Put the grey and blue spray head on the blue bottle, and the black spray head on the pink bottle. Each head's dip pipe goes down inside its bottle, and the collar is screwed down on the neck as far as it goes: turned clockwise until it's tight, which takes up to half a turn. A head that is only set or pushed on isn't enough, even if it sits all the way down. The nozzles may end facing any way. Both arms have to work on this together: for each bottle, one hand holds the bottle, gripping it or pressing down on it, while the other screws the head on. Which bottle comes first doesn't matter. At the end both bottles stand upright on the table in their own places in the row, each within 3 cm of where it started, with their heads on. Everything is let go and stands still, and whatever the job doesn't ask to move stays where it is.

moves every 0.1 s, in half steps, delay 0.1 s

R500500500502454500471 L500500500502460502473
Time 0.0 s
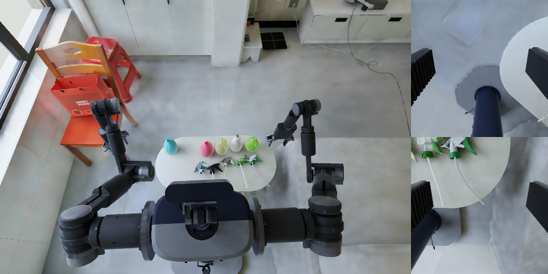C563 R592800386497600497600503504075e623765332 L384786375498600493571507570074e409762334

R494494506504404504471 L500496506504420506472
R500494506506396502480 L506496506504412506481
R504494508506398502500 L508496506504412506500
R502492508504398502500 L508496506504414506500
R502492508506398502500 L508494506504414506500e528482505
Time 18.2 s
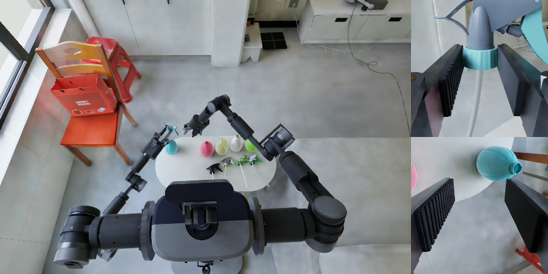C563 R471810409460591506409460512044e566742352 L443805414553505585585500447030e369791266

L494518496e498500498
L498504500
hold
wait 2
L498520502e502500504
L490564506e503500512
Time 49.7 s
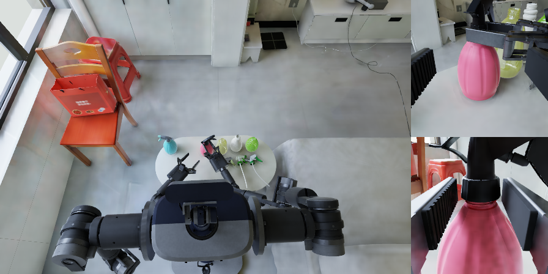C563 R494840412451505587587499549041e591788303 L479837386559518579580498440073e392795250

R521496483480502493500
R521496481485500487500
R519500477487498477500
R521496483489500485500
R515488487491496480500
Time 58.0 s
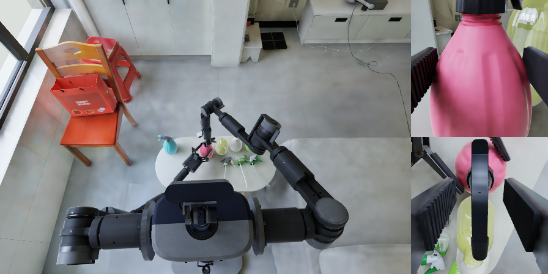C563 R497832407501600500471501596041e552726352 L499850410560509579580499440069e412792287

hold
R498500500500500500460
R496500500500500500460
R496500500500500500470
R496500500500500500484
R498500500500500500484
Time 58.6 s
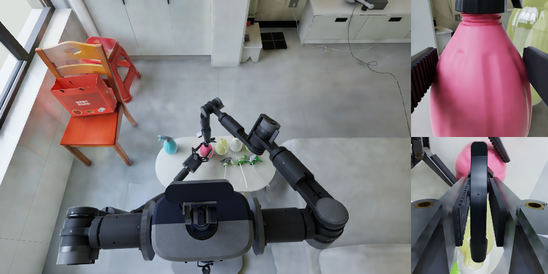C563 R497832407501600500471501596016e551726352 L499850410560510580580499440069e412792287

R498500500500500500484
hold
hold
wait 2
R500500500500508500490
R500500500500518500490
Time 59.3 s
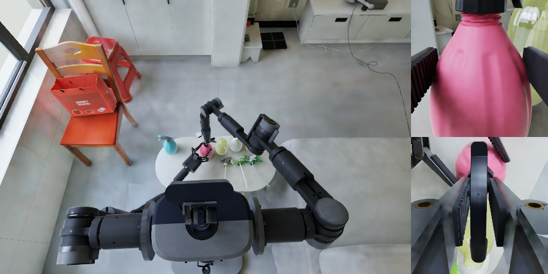C563 R497832407501600500474501596016e550725352 L498850410560510580580499440069e412792287

R500502500500532500490
R500504500500542500490
R500504500500552500490
R500502500500562500490
R500502500500562500490
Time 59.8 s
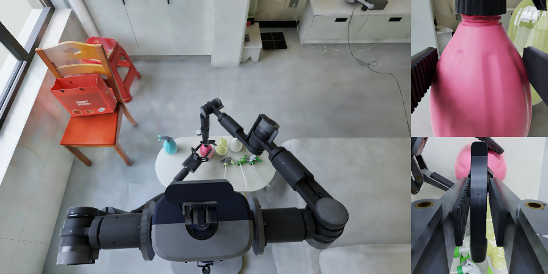C563 R496832407501600499519500598016e550725351 L498850410560510580580498440069e412792287

R500502500500560500490
R500502500500562500490e504512498
R500502500500562500490e504514498
R494504496500562504490
R500504498500562500490
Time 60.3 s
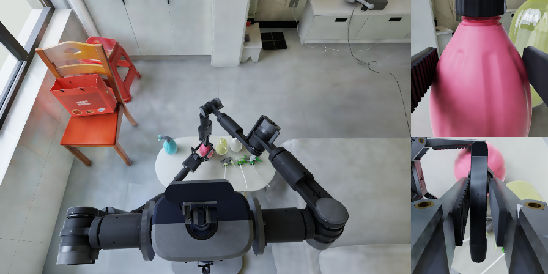C563 R496832407501600500573499568016e549726351 L498849410560509580580498440068e412792287

R502506502500560500490e492494498
R498502500500562500490
R502502502500562498490
R500502500500562500490
R500500498500562500490e510514500
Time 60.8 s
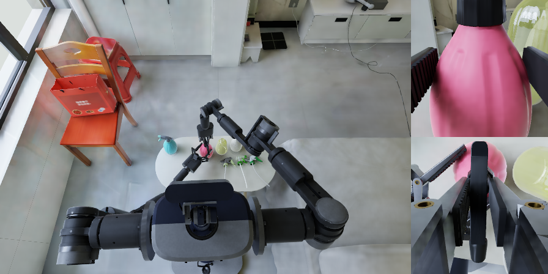C563 R496833407501600500599499513016e549726351 L498850410560509580580499440068e412792287

R502504500500560500490
R494504498500562504490
R500504500500562500490
R502504500500562500490e494496498
R500500498500564500490
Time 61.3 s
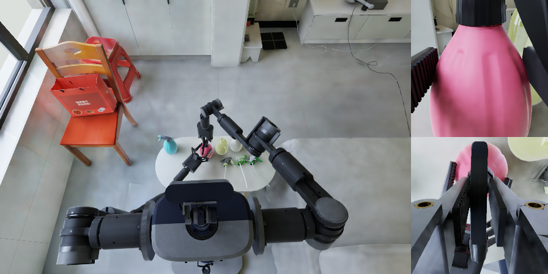C563 R496834407500600499588500452016e549728351 L498850410560509580580498440068e412792287

R506504502500562498490
R500504502500562500490
R500502500500562500490e502510498
R500502500500562500490e504514498
R496504498500564502490
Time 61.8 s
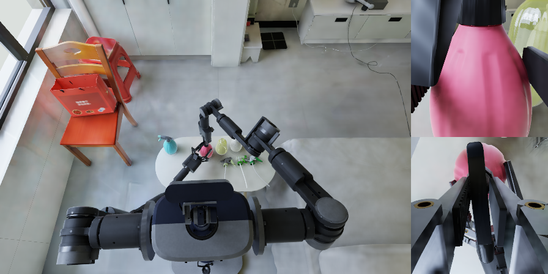C563 R496834408501600500547499412016e548727350 L498850410560510580580499440068e412792287

R500500500500500500490
R500500500500500500482
R498500500500522500483
R500500500500512500483
R500500500500506500482
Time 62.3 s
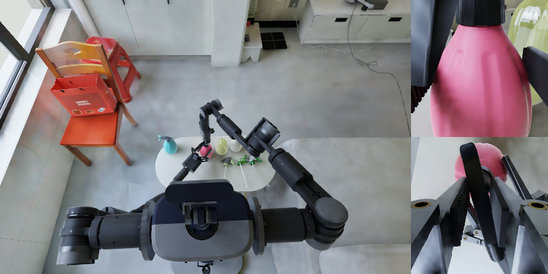C563 R496834408501600500539500408018e548728350 L498850410560509580580499440068e412792287

hold
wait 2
R500498500500506500540
R500498500500506500540
R500490500500500500540
R500482500500500500531
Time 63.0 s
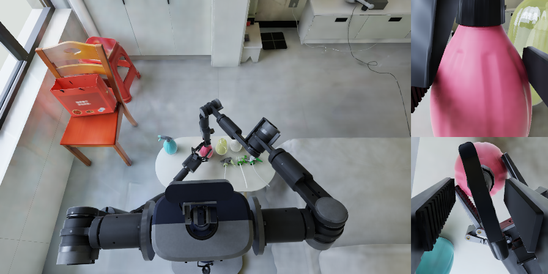C563 R495833407500600500535500406057e549728351 L498850410560509580580499440068e412792287

R502464502500500500517
R502448502500500500509
R502432504
R502422504
R502452506
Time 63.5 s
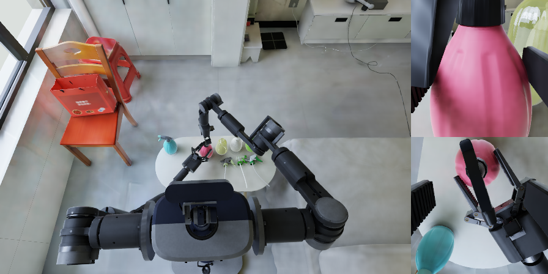C563 R495819406500600499535499406072e554728353 L498850410560509580580499440068e412792287

R502488506
hold
hold
hold
L500500500500500500514
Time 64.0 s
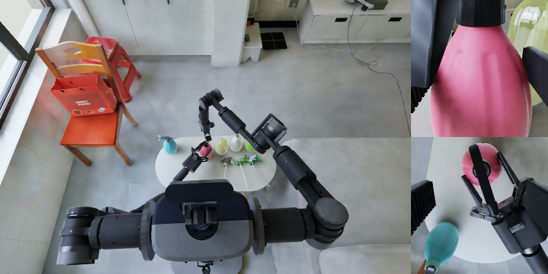C563 R495816408500600500535500406072e555726354 L498850410560509580580499440068e412792286

L500498500500500500508
L492486490500500500507
L485476481
L475466469
L472456461
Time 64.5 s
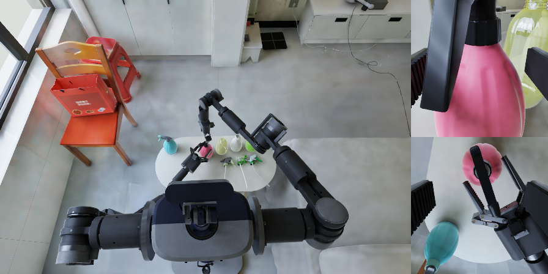C563 R495816408500600500535500406072e555726354 L495843406560509580580499440073e406794277

L464446452e449512422
L460440448e448508418
L452436454
L442434461
L463462476
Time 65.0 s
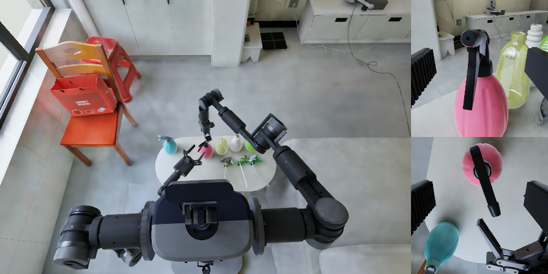C563 R495816408500600500535500406072e555726354 L485828396560509579580499440073e397796262

L488492491
hold
hold
hold
hold
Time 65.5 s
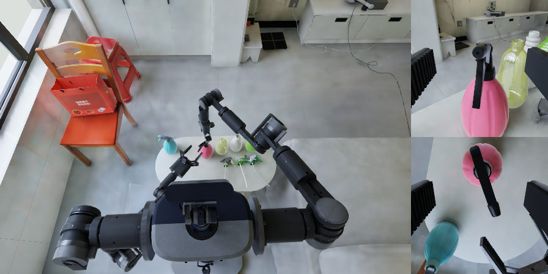C563 R495816408500600500535500406072e555726354 L484826394560509579580499440073e394795258

hold
hold
hold
hold
hold
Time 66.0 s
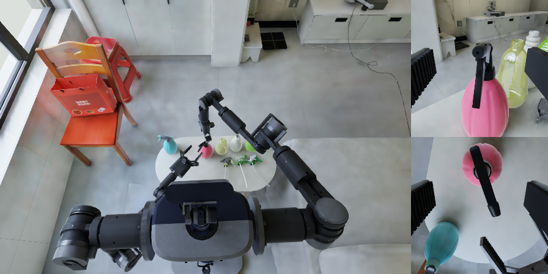C563 R495816408500600500535500406072e555726354 L484827394560509579580499440073e394795258

hold
hold
hold
hold
hold
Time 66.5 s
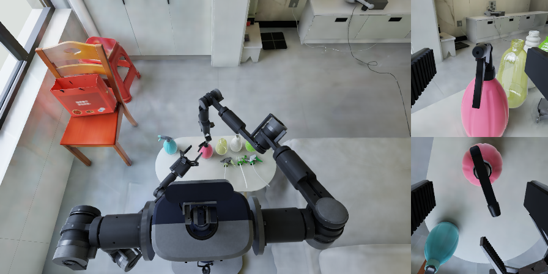C563 R495816408500600500535500406072e555726354 L484827394560509579580499440073e394795258

done
